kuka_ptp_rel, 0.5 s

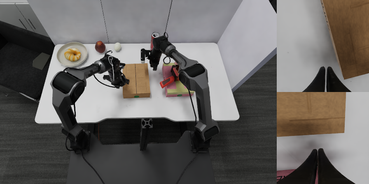R joints 28 129 -110 3 67 -64, 429 -78 93, 8 11 -99, 100 -2 7, 0. L joints -34 104 -67 -1 56 -16, 284 124 92, -2 -4 -100, -24 -97 5, 0. Camera -187 14 934, 46 -1 -89, 0 -100 1

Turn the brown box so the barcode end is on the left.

R: PTP_REL {A1 -0.47, A2 1.07, A3 1.99, A4 0.93, A5 -2.55, A6 8.48}
L: PTP_REL {A1 -0.58, A2 2.35, A3 1.86, A4 1.40, A5 -3.81, A6 1.49}
